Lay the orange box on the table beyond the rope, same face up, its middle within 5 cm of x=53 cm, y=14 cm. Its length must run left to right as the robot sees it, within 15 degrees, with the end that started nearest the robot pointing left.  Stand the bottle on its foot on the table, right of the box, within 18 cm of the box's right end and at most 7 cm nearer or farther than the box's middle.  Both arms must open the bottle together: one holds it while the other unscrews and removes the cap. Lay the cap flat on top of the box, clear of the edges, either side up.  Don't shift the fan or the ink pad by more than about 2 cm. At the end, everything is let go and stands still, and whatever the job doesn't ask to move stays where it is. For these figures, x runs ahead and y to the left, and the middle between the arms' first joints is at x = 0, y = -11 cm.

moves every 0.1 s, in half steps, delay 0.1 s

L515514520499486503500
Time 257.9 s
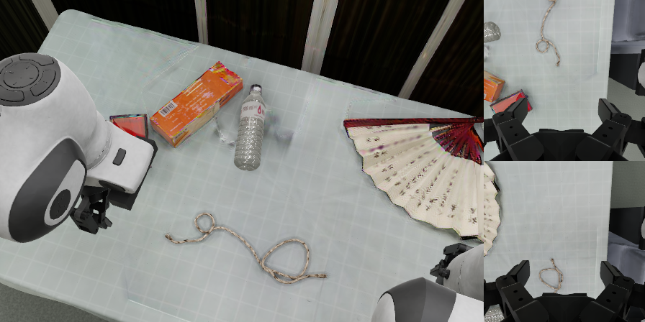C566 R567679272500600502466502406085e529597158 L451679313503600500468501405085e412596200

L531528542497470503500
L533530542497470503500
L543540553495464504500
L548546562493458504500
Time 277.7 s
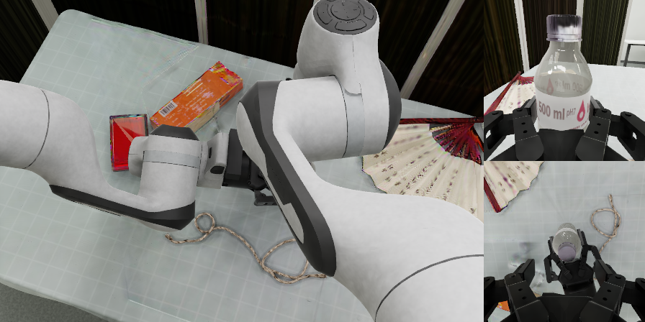C566 R528688340500600500468500405068e541594224 L532721339598517494494499400055e408623299

R501550491500500500490 L501518502
R503544491 L501518502
R503536489 L501516502
R503532489 L501516502
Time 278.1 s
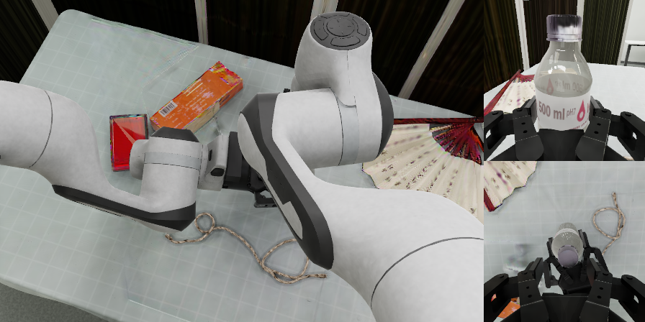C566 R527696340500600500468500405054e542596227 L532724339598516494494499400055e408625300

R503524489 L501512502
R503524489 L500510500
R505522490 L500510500
R505522490 L500510500
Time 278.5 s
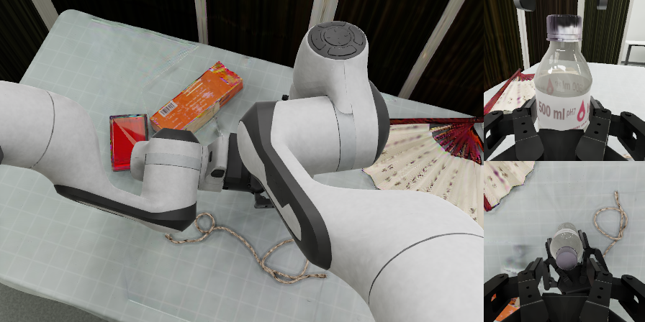C566 R527700340500600500468500405054e542596228 L532725339599516494495499400055e408626301

R505524490 L500512500
R505524490 L500512500
R505522490 L500510500
R505516490 L499508498
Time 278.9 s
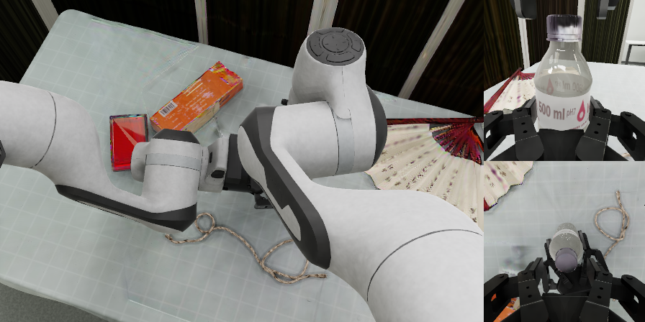C566 R527703340500600500468500405054e542597229 L532726339599516494495499400055e408627302

R505510490 L499508498
R506506492 L499508498
R506504492 L499508498
R506504492 L499508498
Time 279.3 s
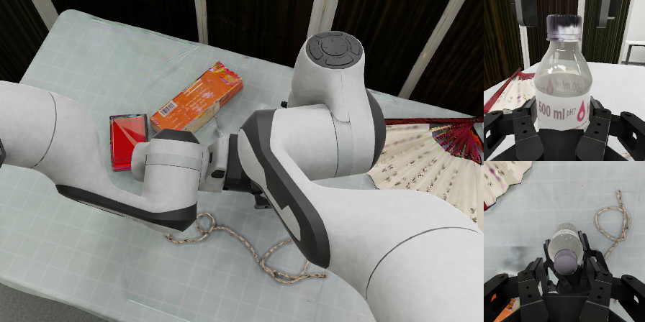C566 R527704340500600500468500405054e542597229 L532726340599516495495499400055e408627302

R506502492 L499508498
R506502492 L499506498
R506502492 L499506498
R506502492 L499506498
R506502492 L497506499
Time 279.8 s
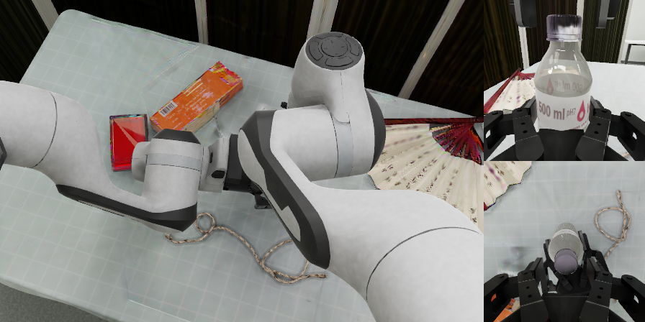C566 R527704340500600500468500405054e542597229 L532727339599516494494499400055e408627302

R506500492 L497506499
R506498494 L497506499
R504496494 L497506499
R503494497 L497506499
